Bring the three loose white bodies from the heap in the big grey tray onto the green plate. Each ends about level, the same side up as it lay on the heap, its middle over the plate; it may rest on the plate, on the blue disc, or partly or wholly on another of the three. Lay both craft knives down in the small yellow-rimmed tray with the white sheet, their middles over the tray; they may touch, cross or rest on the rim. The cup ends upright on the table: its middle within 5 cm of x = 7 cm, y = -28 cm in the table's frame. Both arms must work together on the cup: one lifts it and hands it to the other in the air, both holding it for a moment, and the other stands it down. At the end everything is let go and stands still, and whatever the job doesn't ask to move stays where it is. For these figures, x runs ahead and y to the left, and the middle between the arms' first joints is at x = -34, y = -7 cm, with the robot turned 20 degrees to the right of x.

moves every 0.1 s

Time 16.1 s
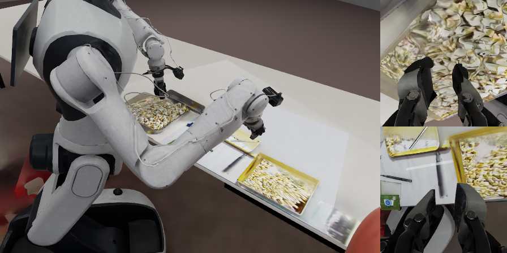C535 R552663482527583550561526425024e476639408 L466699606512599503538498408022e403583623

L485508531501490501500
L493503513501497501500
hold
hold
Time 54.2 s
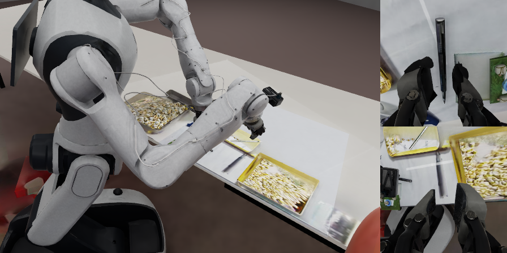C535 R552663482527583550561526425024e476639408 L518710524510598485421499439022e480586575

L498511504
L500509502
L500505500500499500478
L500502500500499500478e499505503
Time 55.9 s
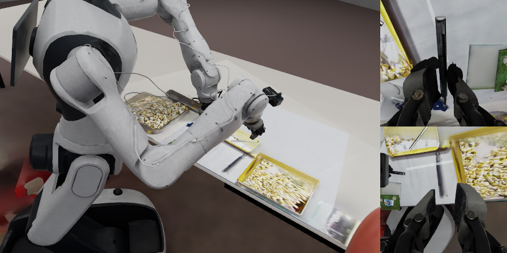C535 R552663482527583550561526425024e476639408 L527701529512598487424500435009e479582578

L559487521501493495492e500512500
L560499523501492496492e502524495
L558505521500492497492
L553512521501492496492
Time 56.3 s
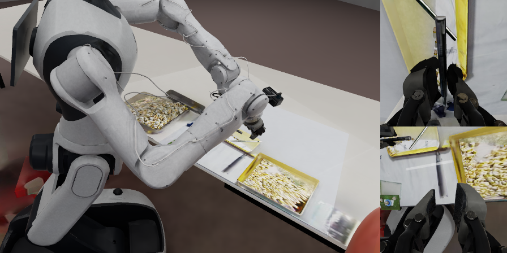C535 R552663482527583550561526425024e476639408 L550700538518598490431505428009e480589575

L548516518501493496492
L526512510501496498492
L509504503
hold
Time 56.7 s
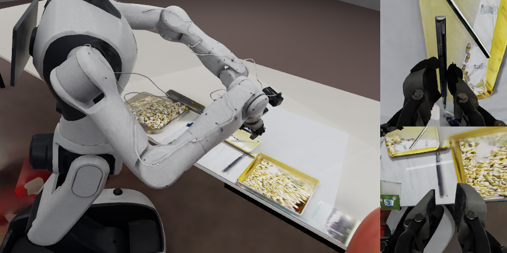C535 R552663482527583550561526425024e476639408 L559703542521597492435508425009e481597568

hold
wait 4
L501508499
L501516497
L499517497
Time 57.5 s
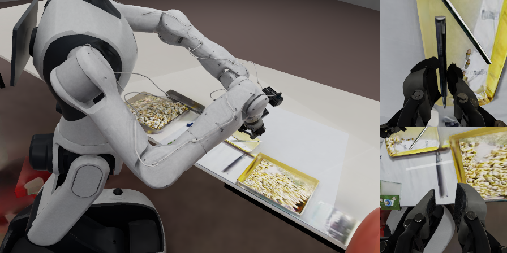C535 R552663482527583550561526425024e476639408 L560707541521597491435507424009e481600565

L499514499
L501510501
L500509501
L500505502500500500514
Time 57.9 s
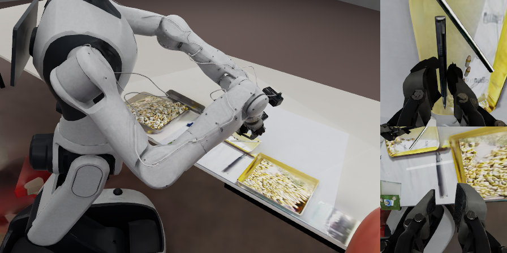C535 R552663482527583550561526425024e476639408 L560711541521597491435507424009e480603563

L500502502500500500511
L501500501500500500509
hold
hold
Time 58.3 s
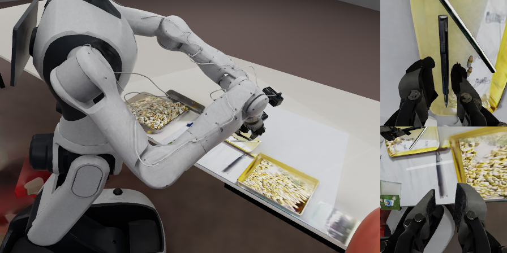C535 R552663482527583550561526425024e476639408 L560711541521597491435507424019e480603563

hold
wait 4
L500485500
L500469501
L498452509491501492540
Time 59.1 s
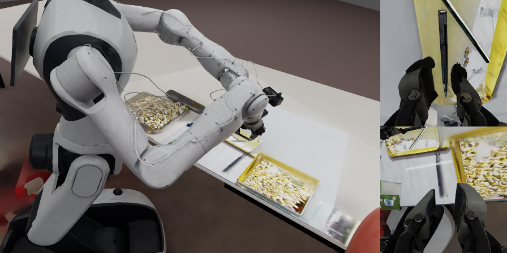C535 R552663482527583550561526425024e476639408 L559704541523597489435507424025e479597570

L494447514482501485540
L482457532480501483540
L475469537479501483540e446487579
L468486545480500484534e440505568
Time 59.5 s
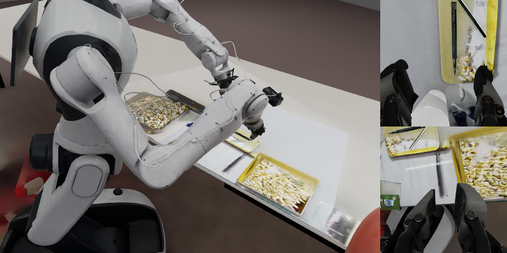C535 R552663482527583550561526425024e476639408 L553687554545581463434501424083e465586600

L468494546479500484520
L467500546479501485506
L468502551480500485500
L470505550482499486500e464526516
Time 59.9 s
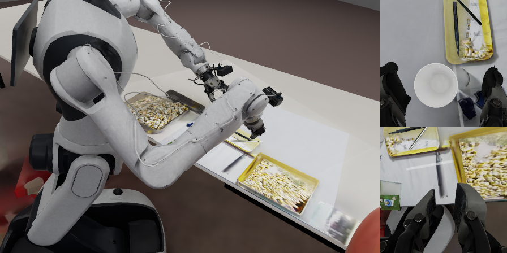C535 R552663482527583550561526425024e476639408 L541683572559553440432494427095e447591614

L472507549483499487500e474530507
L484506529490498493500
L494506513
hold
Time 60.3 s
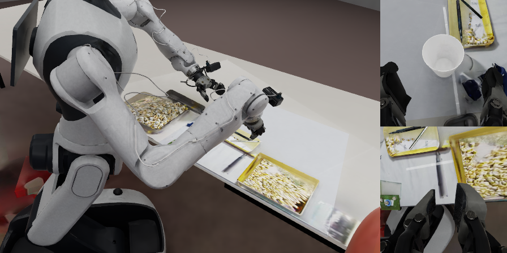C535 R552663482527583550561526425024e476639408 L535684582564541435432491427095e442599616

L501498500
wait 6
L508513492
L516527485
L516531481
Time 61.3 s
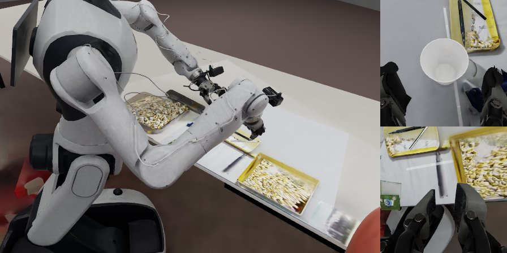C535 R552663482527583550561526425024e476639408 L540690578564540435432491427095e446603612

L513528486
L510521490
L507517492
L504509496500500500460
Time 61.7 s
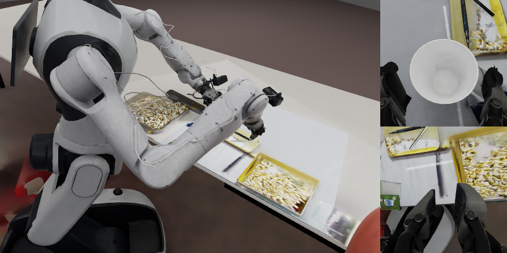C535 R552663482527583550561526425024e476639408 L543698574564541435432491427090e451610606

L501504499500500500460
L500501500500500499467
L499501500500500500480
L499501500500500500480
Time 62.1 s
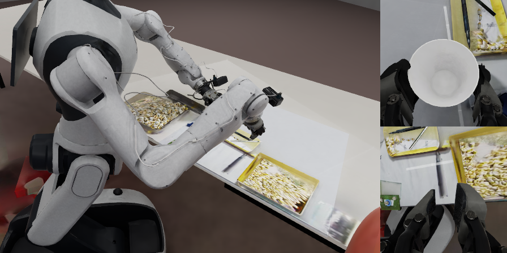C535 R552663482527583550561526425024e476639409 L544698574565540435432492427071e451610606

L499501500500500500480
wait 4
R491506518499499499500 L500489499500501500490
R481512535497499497500 L500477498500502500490
R471517551496497497500e501504511 L501466482500503500490
R469519555496497497500e504502513 L499464466500504500490
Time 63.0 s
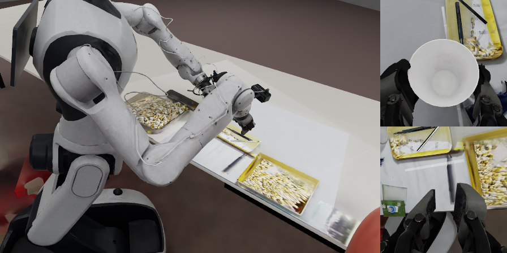C535 R545668496529584546562521424024e476641413 L543690570562542434430492429071e450604610

R471518552495497496500 L497472449499505499490
R471516552496497496500 L497481443499505499490
R476512543497497497500 L495490439498505500490e502503498
R480510534498498498500e506498515 L497492439498505499490e504509495
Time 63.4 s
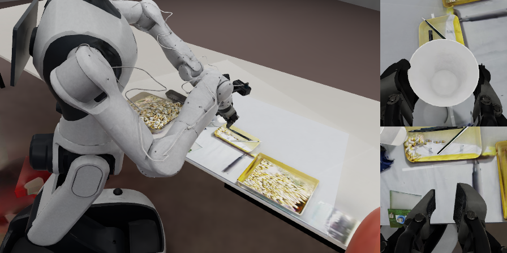C535 R535675514532585543564514425024e477643421 L541684548558541430426492433071e450601610

R491506517e508494503 L495497440499505500490
R497502506 L494498440499505500490
L496498448499504500490
L496499457499503500490
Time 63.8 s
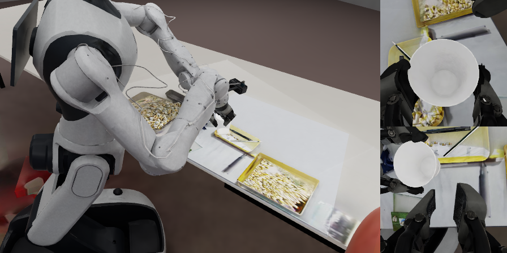C535 R534675517532585542565513425024e479641422 L539684526554541427422492438071e454604606

Re505494495 L498499477
Re505494495 L499499492
R501500498
hold
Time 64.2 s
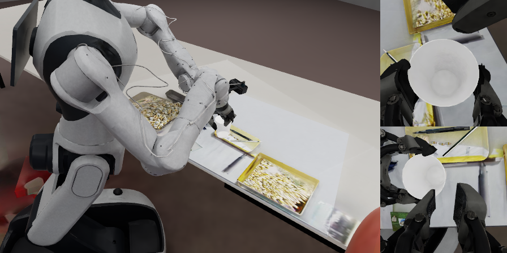C535 R534675517533585542565512425024e480640421 L538684522553540426421492439071e455605605

hold
hold
hold
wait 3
R503509505
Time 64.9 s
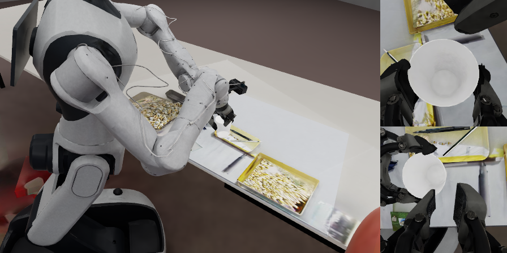C535 R534676517533585542565512425024e480640421 L538684522554540426421491439071e455605605

R506519510
R505522511
R503520510
R503515508
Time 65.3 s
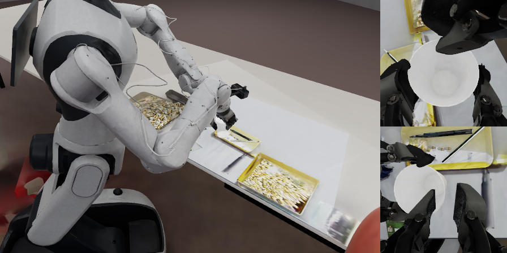C535 R536683521533584542565513425024e480641425 L538684522554540426421492439071e455605605

R502513506
R500508503499499500477
R499504502499499500477
R499501501500500500487
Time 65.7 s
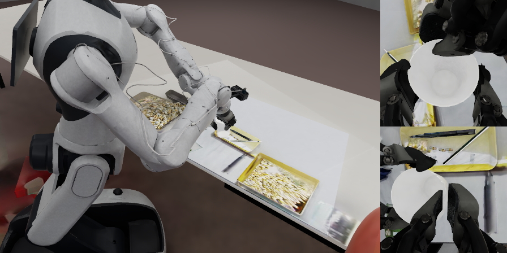C535 R537685522532585542565512425006e479642426 L538684522554540426421492439071e455605605

hold
hold
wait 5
L500500500500500500522
L500500500500500500522
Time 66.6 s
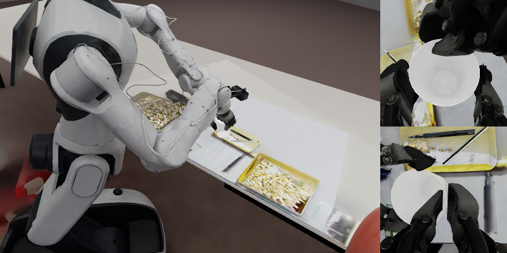C535 R537685522533585542565512425005e479642426 L538684522554540426421491439081e455605605

L500500500500500500518
hold
hold
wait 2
R502500492 L490491513
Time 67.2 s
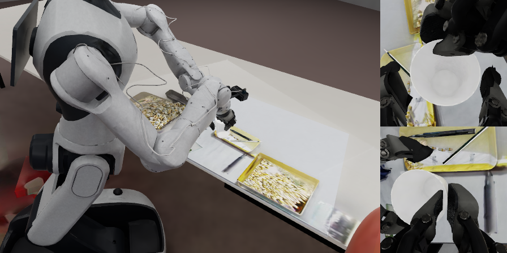C535 R537685522533585542565512425005e479642425 L538683523554540426422492439092e454604606

R504500484 L480483527
R507500469 L471477539
R508500459 L466473542
R510507449 L468473541
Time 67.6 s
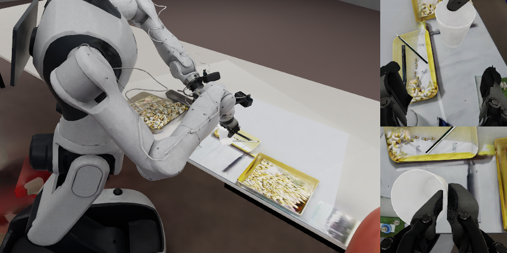C535 R539686509532585542565512425005e477641416 L527674539554541426422492438092e441596616

R511512447 L472476537e453485520
R508519458 L484486519e471494510
R505522472 L495496506
R501522487 L498499497
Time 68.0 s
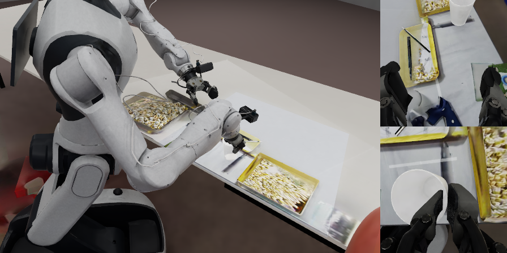C535 R542693494533585542565512425005e473641406 L522669547554540426422492438092e431592621

R500520493 L499500498
R500514498 L499500498
R499512500 L499500498
R499506501
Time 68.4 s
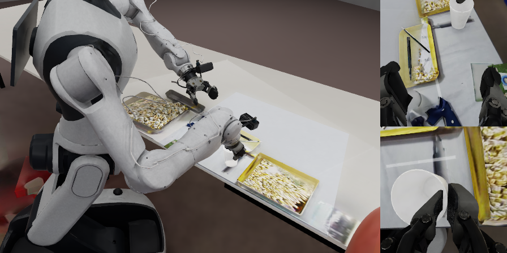C535 R543698493533585542565512425005e471642406 L522669546554540426422492438092e431592621

R498502502
hold
hold
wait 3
R500500501500500500519
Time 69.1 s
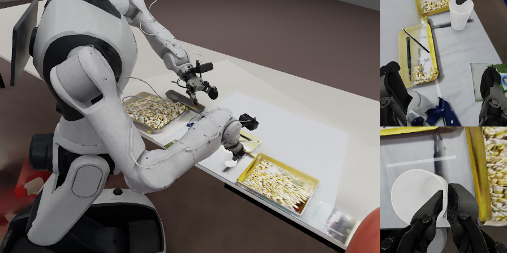C535 R542699493533585542565512425006e471642406 L522669546554540426422492438092e431592621

R500500501500500500519
R500500500500500500514
hold
hold
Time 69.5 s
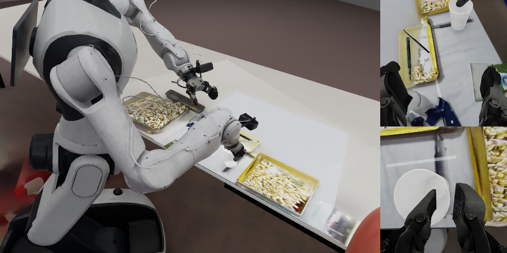C535 R542699493532585542565512425021e471642406 L522669546554540426422492438092e431592621

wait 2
R497488495
R493476490
R490461484
R487453480
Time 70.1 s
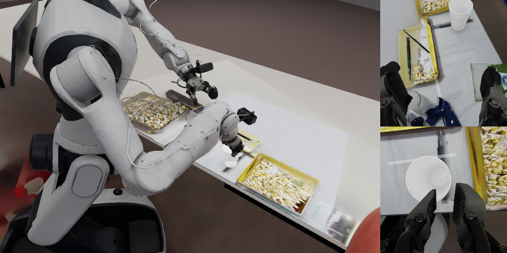C535 R538688489532585542565512425021e471640400 L522669546554540426422492438092e431592621

R489453481
R490457483
R494475490
R500490496
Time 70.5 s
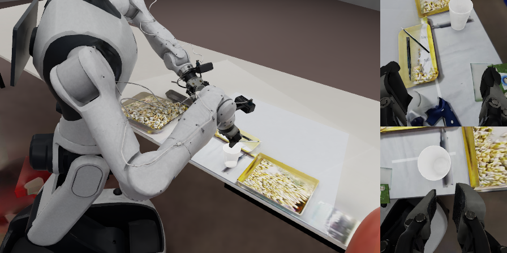C535 R535675484533585542565512425021e470636394 L522669546554540426422492438092e431592621

hold
hold
hold
hold
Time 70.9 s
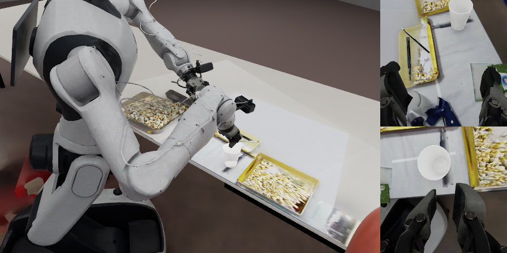C535 R535675483533585542565512425021e470636394 L522669546554540426422492438092e431592621

hold
hold
hold
hold
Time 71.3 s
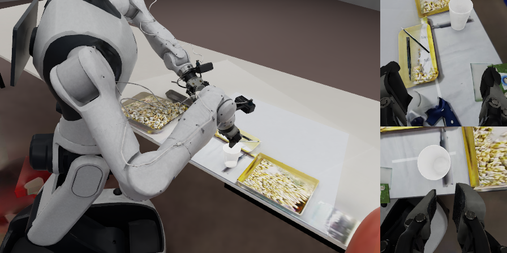C535 R535675483533585542565512425021e470635394 L522669546554540426422492438092e431592621

hold
hold
hold
hold
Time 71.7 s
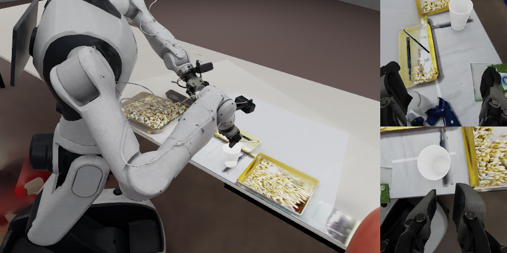C535 R535675483533585542565512425021e470635394 L522669546554540426422492438092e431592621

done
